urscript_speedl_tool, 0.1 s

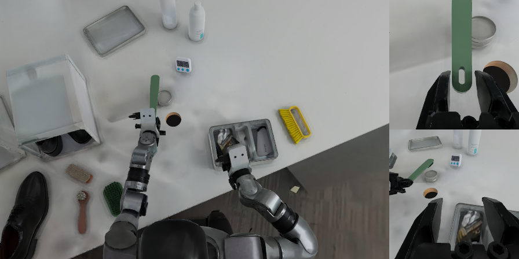R 83 848 258, -30 36 88, 95 1 32, 44. L -158 1002 395, -1 61 79, 100 0 1, 26. Camera 1066, -1 94 33, 100 1 0

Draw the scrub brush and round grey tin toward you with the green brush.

speedl(in_tool([0.000, 0.000, 0.000, 0.00, 0.00, 0.00]), a=5) # right
rq_move(118) # right
speedl(in_tool([-0.006, -0.002, -0.002, 0.00, 0.00, 0.00]), a=5) # left
rq_move(255) # left
